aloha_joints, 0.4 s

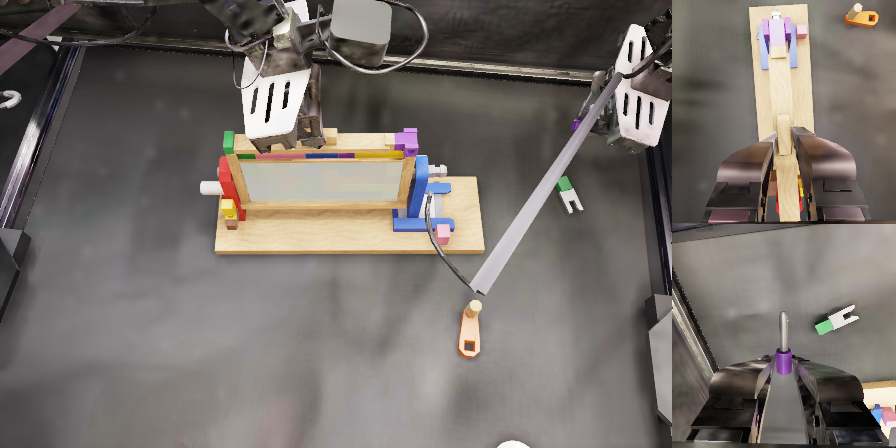R joints -64 -2 37 9 44 117, 291 -301 79, 10 19 -98, -99 12 -8, 13. L joints 24 12 -1 -8 61 21, 173 21 189, -1 -32 -95, -100 -4 2, 10. Camera -168 -42 699, 42 5 -90, 11 -99 -1
[0.421, 0.202, -0.020, -0.133, 1.070, 0.364, 0.15, -1.112, -0.037, 0.654, 0.163, 0.775, 2.042, 0.18]

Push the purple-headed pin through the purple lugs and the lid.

[0.424, 0.217, -0.010, -0.128, 1.078, 0.364, 0.00, -0.973, -0.163, 0.767, 0.258, 0.677, 1.777, 0.00]
